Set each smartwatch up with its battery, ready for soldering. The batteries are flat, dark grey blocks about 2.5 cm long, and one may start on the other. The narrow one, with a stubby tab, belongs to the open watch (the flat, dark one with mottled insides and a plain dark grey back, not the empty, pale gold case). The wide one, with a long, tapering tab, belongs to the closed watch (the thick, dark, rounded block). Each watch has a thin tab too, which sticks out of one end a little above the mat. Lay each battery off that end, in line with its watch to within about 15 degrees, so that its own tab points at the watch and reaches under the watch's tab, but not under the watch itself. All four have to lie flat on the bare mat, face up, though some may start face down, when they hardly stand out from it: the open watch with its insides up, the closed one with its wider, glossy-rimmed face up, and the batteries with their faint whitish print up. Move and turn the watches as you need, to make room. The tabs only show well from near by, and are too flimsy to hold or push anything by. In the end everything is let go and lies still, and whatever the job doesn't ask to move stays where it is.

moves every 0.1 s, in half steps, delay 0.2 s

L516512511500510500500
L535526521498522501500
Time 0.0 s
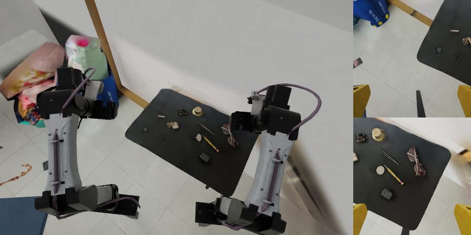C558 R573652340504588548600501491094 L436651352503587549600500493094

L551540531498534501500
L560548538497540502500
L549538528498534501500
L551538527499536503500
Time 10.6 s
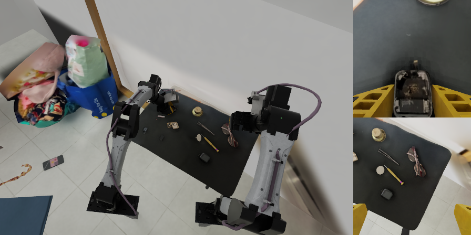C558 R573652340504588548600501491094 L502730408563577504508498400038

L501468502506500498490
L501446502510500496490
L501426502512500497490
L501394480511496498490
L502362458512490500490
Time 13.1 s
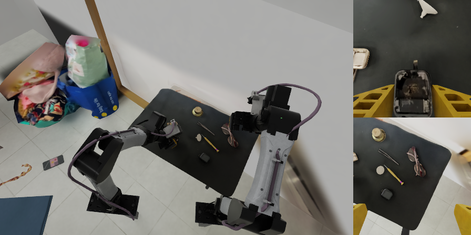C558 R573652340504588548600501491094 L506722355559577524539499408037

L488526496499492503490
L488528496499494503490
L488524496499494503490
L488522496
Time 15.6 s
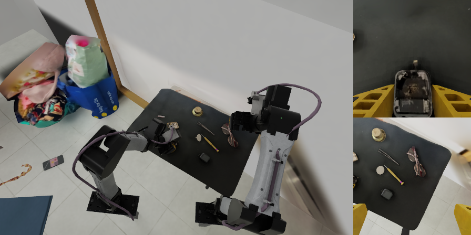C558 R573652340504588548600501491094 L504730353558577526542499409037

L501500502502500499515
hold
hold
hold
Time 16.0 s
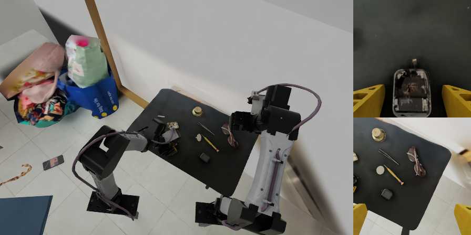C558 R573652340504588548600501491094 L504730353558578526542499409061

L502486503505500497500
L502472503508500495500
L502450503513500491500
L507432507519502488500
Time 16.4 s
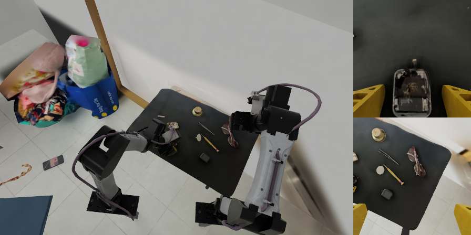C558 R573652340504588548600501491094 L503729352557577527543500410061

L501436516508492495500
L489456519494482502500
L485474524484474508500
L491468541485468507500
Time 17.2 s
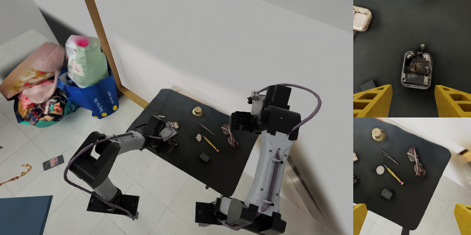C558 R573652340504588548600501491094 L497724352544586525558495419031

L480492543484460515500
L479492545485460517500
L480492543487462518500
L483492544491464515500
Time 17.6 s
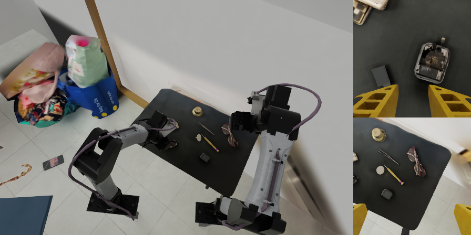C558 R573652340504588548600501491094 L493725354529594519572492431031

L488492541494468513500
L489492538496472512500
L489492535498474511500
L489494535498474511500
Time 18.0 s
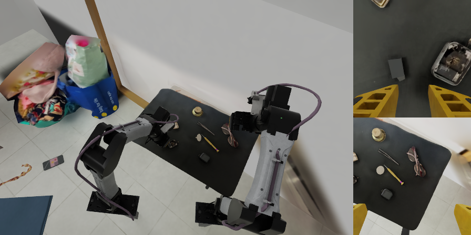C558 R573652340504588548600501491094 L490726356516598515581496442031

L491494534498476508500
L496492531500482504500
L501490528503488501500
L505490526503492498500
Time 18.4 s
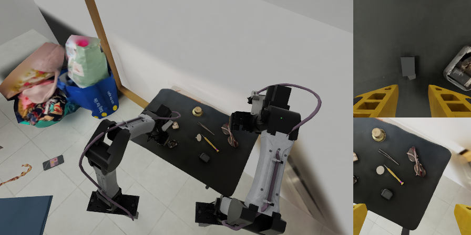C558 R573652340504588548600501491094 L488726357508599512586500450031

L506490525503494498500
L505492523503494498500
L505492518
L502496511
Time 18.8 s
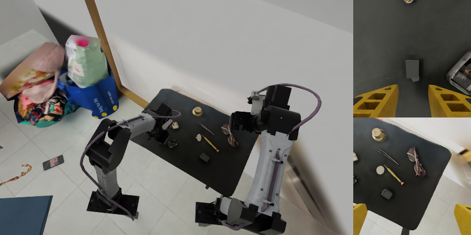C558 R573652340504588548600501491094 L488726359507599513588500452031

L502498506
hold
hold
hold
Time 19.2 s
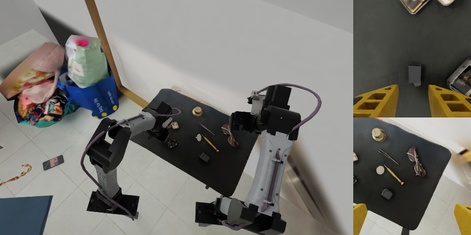C558 R573652340504588548600501491094 L488725361508599514588500453031

L502506499
L503512498
L503518498
L506520498500502500500
L505522497
L505524492
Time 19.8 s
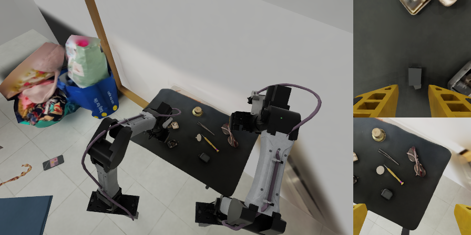C558 R573652340504588548600501491094 L488727361508599514589500453031

L505518492
L502514489
L501512487
L501512487
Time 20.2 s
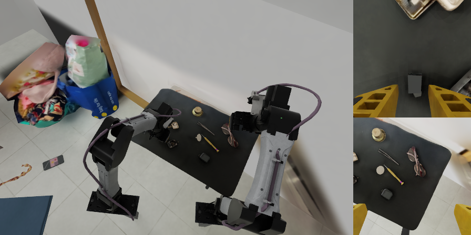C558 R573652340504588548600501491094 L489728362508599514589500454031

L501512487
L499512487
L498508489
L500504493
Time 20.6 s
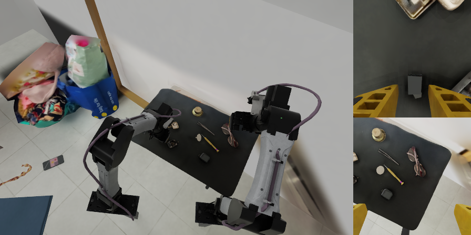C558 R573652340504588548600501491094 L489729361508599514589500454031

L502502496
hold
hold
hold
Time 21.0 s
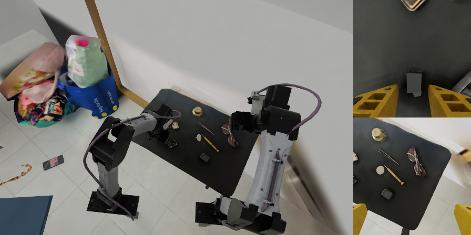C558 R573652340504588548600501491094 L489730361507599514588500453031

hold
L500500500500502500477
L500500500500502500477
L500500500500502500491
hold
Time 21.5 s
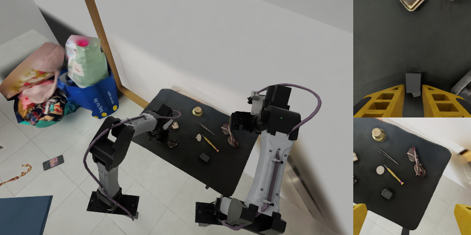C558 R573652340504588548600501491094 L489730361507599514588500453014

hold
hold
L500484500505500497504
L500470500508500495500
L500446500513502491500
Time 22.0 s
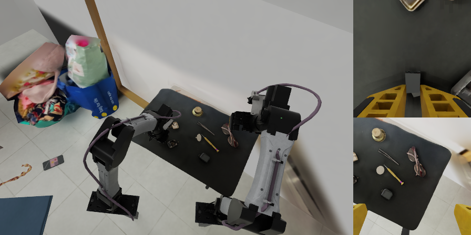C558 R573652340504588548600501491094 L489730361507599514588500453014

L502424503519502488500
L508422505525510477500
L512436500526520469500
L514454489522528467500
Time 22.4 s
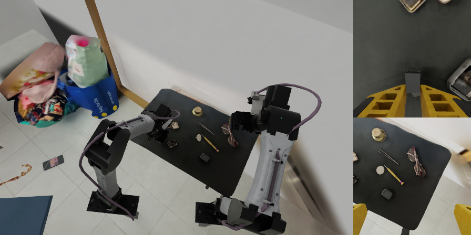C558 R573652340504588548600501491094 L489723361512597522588500452014

L514462484519532467500
L515462483522536467500
L520460483526538467500
L520458483527538468500
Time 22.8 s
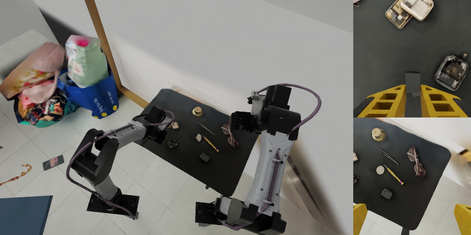C558 R573652340504588548600501491094 L490719359530590530580493440014

L519460481528540470500
R490504499505504508500 L519456481532540472500
R478510500511508517500 L519452481533540474500
R463516498518512529500 L519448481534538476500
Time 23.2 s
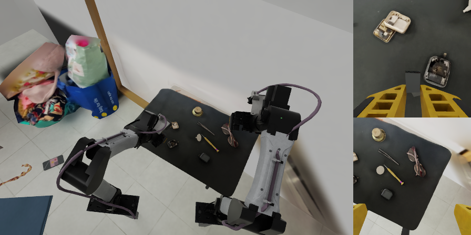C558 R573653340504588548600501491094 L493716357549579537567493426014

R452514495522514538500 L520448483534538476500
R442514494525514546500 L519450481537538476500
R437516495522512550500 L518450479538538478500
R435520494520512554500 L517452478538538481500
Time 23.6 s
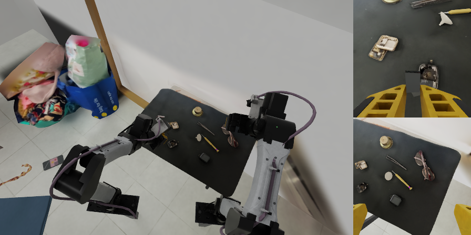C558 R569656341496581558598515486094 L495711355564565541553501415014

R435520494518510555500 L517450478540538481500
R435520494515508557500 L515450479541536483500
R432518494513504558500 L514452477541536483500
R430518495512500559500 L514452477542536485500
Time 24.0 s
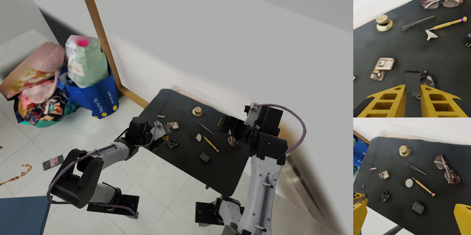C558 R561660340482571568590539483094 L498706353576551541539515409014

R429520493510496560500 L512454478544536486500
R427520490507492559500 L511456476544534486500
R426520488506490561500 L511460476543534489500
R426518488503486560460 L512468474541534490500
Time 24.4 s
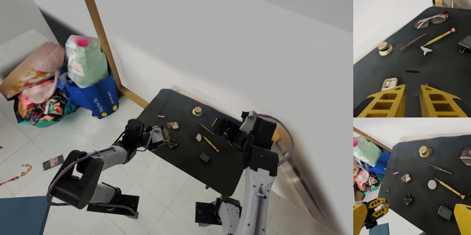C558 R553663341467558575577563486094 L500700352585535539527534410014

R425520486498482560460 L510472475540532491500
R425520486494478558460 L508476476541532493500
R425522484492476558477 L508476476541532493500
R427520483490472554489 L508476476541532493500
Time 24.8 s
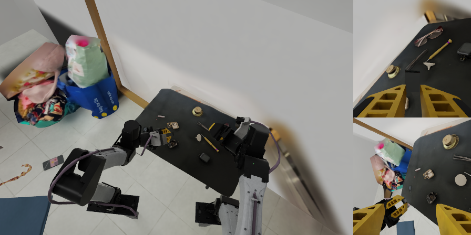C558 R543667341449543575558581494043 L502694350592522533517554417014

R429522479487470554500 L507476474542530495500
R429522479485466550500 L505476475542530495500
R432526479481462548500 L505476475542530495500
R434526478477460546500 L505478478542530495500
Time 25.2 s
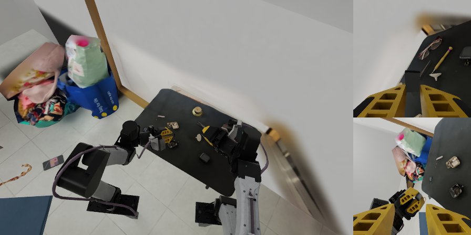C558 R534669341431527567538593501032 L504690347597511524509572431014

R436530477473458543500 L506474480544528495500
R438530473470456538500 L505472482546528494500
R439526472470454536500 L507466486548528493500
R458520475477466524500 L503472493533520496500
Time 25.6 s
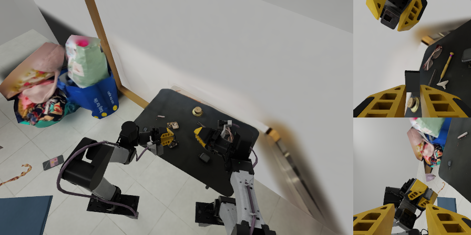C558 R525673341416516551519598500032 L505687344599504513503585448014

R462520474475468521500 L502474496531518497500
R464516478480468517500 L502472496533518496500
R464518480481468515500 L503472498533518496500
R473516480481476512500 L500478500524514497500
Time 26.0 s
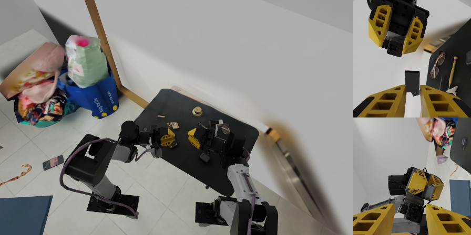C558 R519676340407509536508600495032 L506685342600500503501593462014

R476508482488478510500 L500480500522512498500
R479508482489478509500 L501480502521512496500
R478514483485478507500 L503478501524512497500
R479512485487478506500 L503480501519512497500
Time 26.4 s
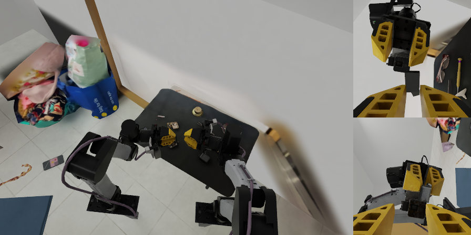C558 R516677339404506526504599490032 L507683341600499497501596473014

R478506488491478508500 L502480499521512496500
R481498493495480508500 L502482499518510498500
R487496491493486504500 L501486502512508500500
R492496491492490503500 L502486503509506499500
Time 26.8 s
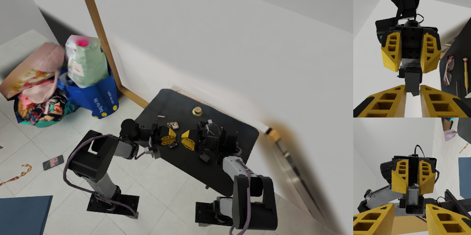C558 R513680338402504518502599486032 L507682340600498492501598480014

R494490494501492502500 L500482504508504497500
R493488497506494501500 L500484504506504498500
R494488499506494501500 L500486504
R496488500504496502500 L500490504
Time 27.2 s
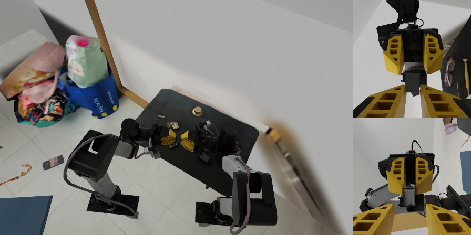C558 R513681337401504515501598482032 L508681340600498491501599483014

R498490501 L499494503
L498496501
hold
hold
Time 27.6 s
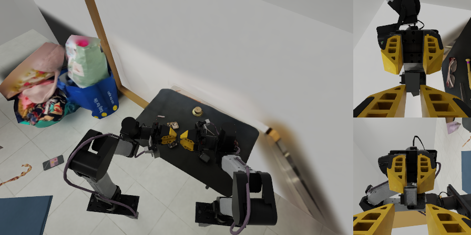C558 R512679336401503514501599484032 L508680340599498489501599484014

hold
hold
hold
hold
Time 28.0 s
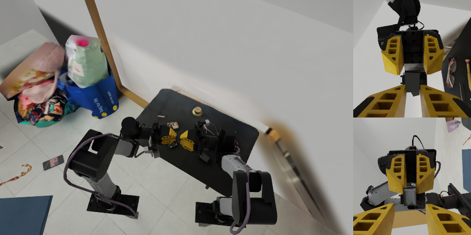C558 R512679336401503513501598483032 L508680340599498489501599484014

R493500500
R488500500
R484504501
R485508502494504499500
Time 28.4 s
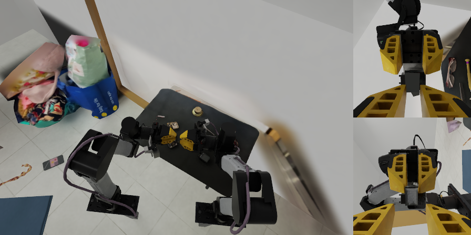C558 R511678336401502512501599486032 L508680340599498489501599484014

R486510504492506498500
R493510504493508497500
R499508506496508498500
R500508504497506499500
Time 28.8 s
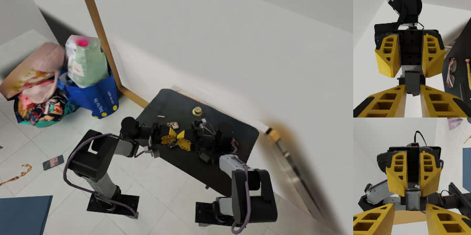C558 R508678336401503511501599484032 L508680340599498489501599484014

R501506502
R501508502497506499500
R501512502494506499500
R500510500494504499500
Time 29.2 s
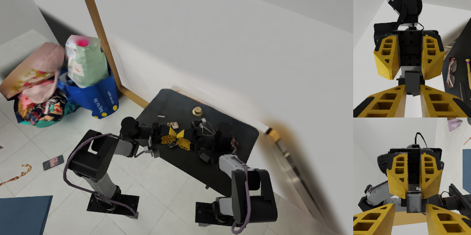C558 R508678336401502512501599485032 L508680340599498489501599484014

R501510497
R500508496
R501506497
R501502497
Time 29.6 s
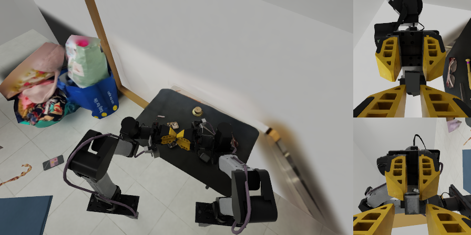C558 R508679337401503513501599483032 L508680340599498489501599484014

hold
hold
hold
hold
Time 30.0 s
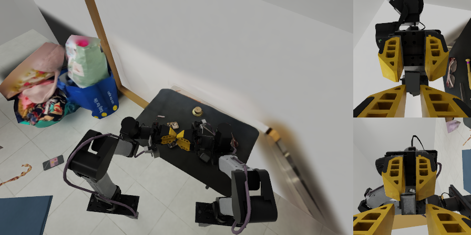C558 R508679337401503514501598482032 L508680340599498489501599484014

R501498497502500499477
R502498499502500499477
R500496500507500500489
hold
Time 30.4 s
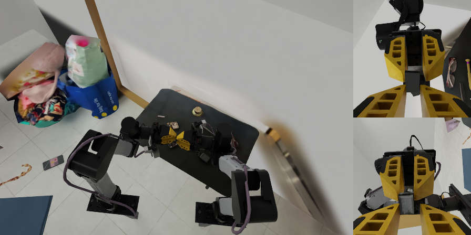C558 R508679336401504514501598481014 L508680340599498488500599483014

hold
hold
R500502500500500500505 L499502503500498500518
L499502503500498500518
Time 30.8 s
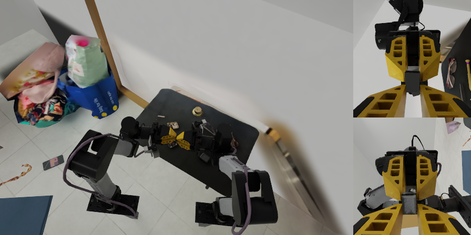C558 R508679336401504514501599483014 L508680340599498488500599484014

L501502502500498500511
hold
hold
L500502496
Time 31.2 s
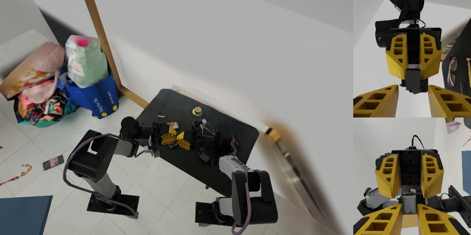C558 R508679336401503514501599484014 L508680341600497490501599484031

R513500499 L471504499
R528500499 L441504504497498499500
R527498497 L447510498492500503500
R532488498511500498500 L463528490464496507500
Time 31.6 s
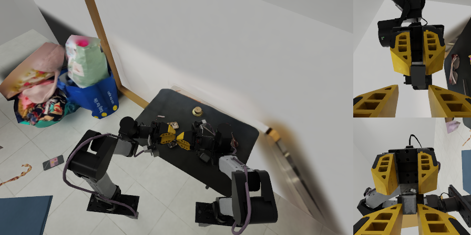C558 R510681336401504514501598480014 L503677343600495493504600493031

R540484496517500496500 L473528487453490504500
R530480509543506489500 L469516489453480501500
R514474522572508482500 L471508495452474500500
R503484527572508475500 L471506499454472499500
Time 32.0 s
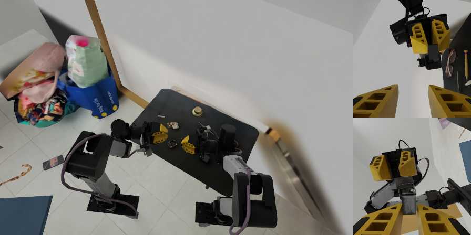C558 R515685335402508516503596471014 L497680342600497500503597476031

R503500531560512471500 L471508502454470499500
R505504534558512465500 L472510504454468499500
R503500538559510462500 L472508504456468498500
R501498539562506460500 L470508505458468498500
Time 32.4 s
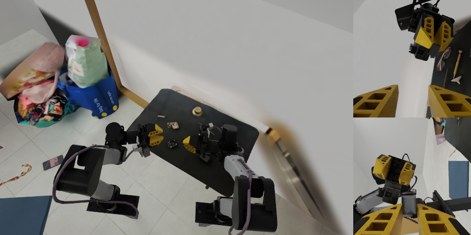C558 R516688337404515523514599495014 L493680342599499516508588454031

R503498538561502458500 L470512505456468498500
R502500537557498456500 L469510503457466496500
R503498538557496456500 L469512503457466496500
R503498538555492456500 L467512504457466496528
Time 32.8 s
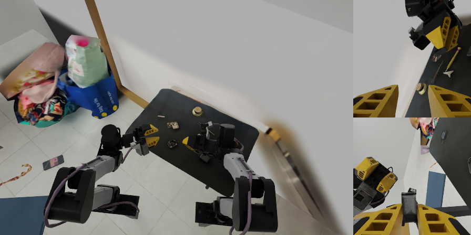C558 R516692339408528528533593515014 L488680343595504532517577438031

R503502538550490456500 L467514507457468496528
R503506538547484455500 L467514507459468495513
R505508537546482456500 L467510507461468494500
R504506536546480456500 L468504509462468496500
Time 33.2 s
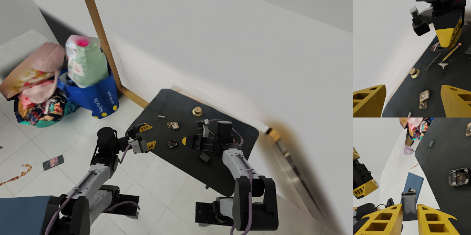C558 R516696342414543528551578537014 L482682343587514547531558425059

R504504536546478456500 L469498511462466496500
R503504534541474457500 L466488514466466495500
R504506536540472458500 L465486515467466497500
R503504534538470459500 L464488514467466497500
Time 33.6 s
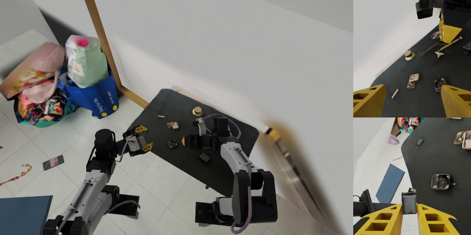C558 R516699344420554526559562552014 L478684342579525556543542420059

R503504534536468460500 L465490513467466497500
R503502534535466461500 L477488512479476497500
R504504533533464462500 L486486511491486496500
R503504531531462463500 L493490507496494498500
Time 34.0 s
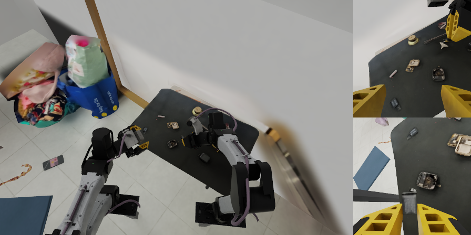C558 R516703347428566521559542569014 L473684343569536563556527422059

R503502531531462463500 L498492504
R501502531531460466500 L501490502
R502502529529458467500 L501488502
R502506529524458468500 L503492501
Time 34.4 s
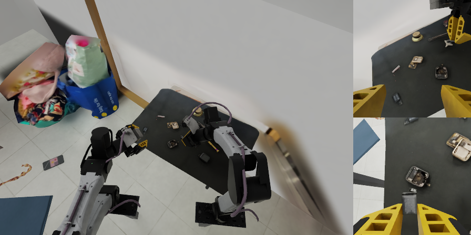C558 R517706349437576515550525583014 L472684344567537564559526423059

R502508529523456469500 L503496501
R502512529522454472500
R502516529522454472500
R503518527520454473500
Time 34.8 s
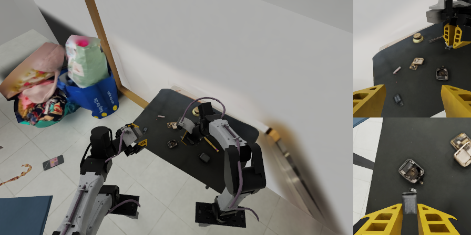C558 R517710351447584508532512594014 L472683344567536565559526424059

R503518527518452472500
R503518527516452473500
R501520528514450474500
R502520525514450477500
